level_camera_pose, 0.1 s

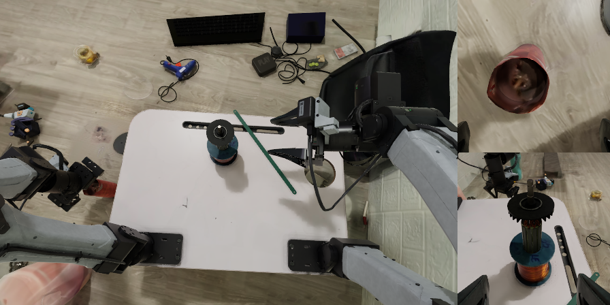R 86 440 154, -94 33 12, 13 1 99, 63. L -448 696 92, -9 99 7, 60 0 80, 98. Camera 871, -2 96 27, 100 2 0
R521610288406533512513501599063 L388674273491599507560500580098

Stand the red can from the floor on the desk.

R521610288406533512513501599065 L385680272490599507557500582098
